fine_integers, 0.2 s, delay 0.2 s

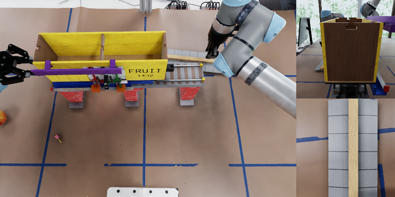R 666 -292 84, 0 -1 -100, -99 13 -1, 35. L 503 342 247, 2 -94 -34, -100 -2 0, 36. Camera 188 -17 806, 35 -1 -94, -1 -100 1
66596,-29239,8360,-20772,23565,-112,3452,50313,34230,24657,14712,-14517,10394,3626

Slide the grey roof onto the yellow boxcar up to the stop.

66414,-30250,3674,-20798,23572,-96,3393,50289,34231,24632,14712,-14516,10386,3596
